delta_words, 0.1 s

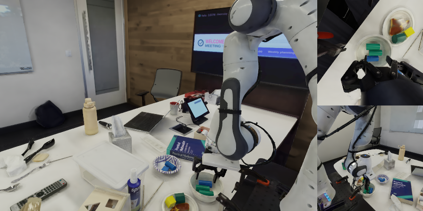R 225 570 623, -12 99 1, -98 -12 13, 74. Camera 645, 1 34 94, 100 -3 0

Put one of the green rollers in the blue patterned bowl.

R left 1 up 1 near 2 tipright 1 open 1
